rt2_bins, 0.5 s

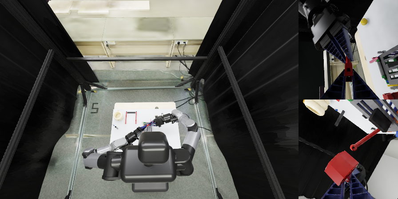R 316 -17 228, -18 93 -33, -79 -33 -52, 11. L 292 17 242, 56 -76 -34, -36 15 -92, 13. Camera 40 -1 1440, 42 -1 -91, -2 -100 1

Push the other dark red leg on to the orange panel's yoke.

0 128 128 128 128 128 128 255 128 128 128 128 130 128 190
